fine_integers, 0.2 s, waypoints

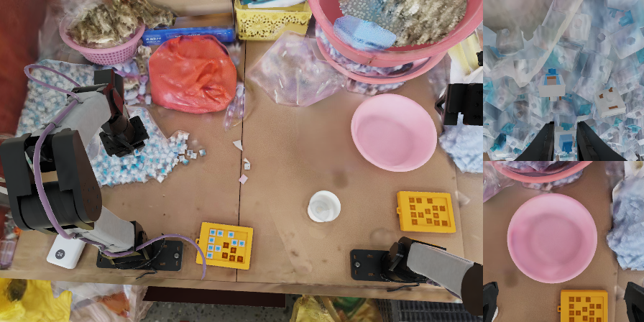R 276 -342 300, 46 0 -89, 1 -100 0, 90. L 260 347 40, -3 -1 -100, 52 -86 -1, 15. Camera -30 53 842, 32 2 -95, 5 -100 0
27646,-34172,29950,-30504,-90,-7415,8960,25994,34714,4005,30254,8399,-569,1453

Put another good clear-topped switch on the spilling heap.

27650,-34155,29971,-30500,-104,-7425,8960,26393,34791,3642,30409,8170,-80,960
